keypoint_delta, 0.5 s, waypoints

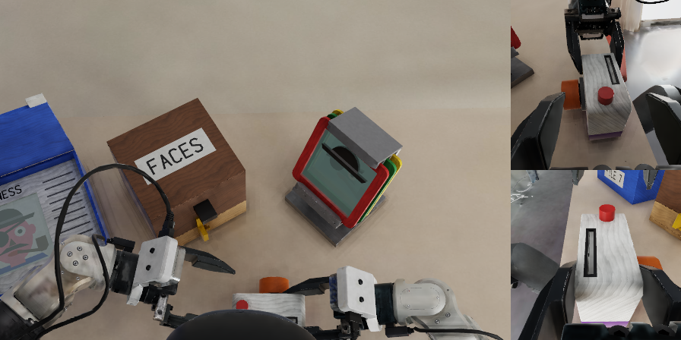R 49 787 200, -94 35 0, 0 -1 100, 44. L -36 751 210, 94 33 -14, -14 0 -99, 63. Camera 859, 1 89 45, 100 -1 0

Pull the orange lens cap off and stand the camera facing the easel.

R503435489507517554501499461 L494489490525393533503432530
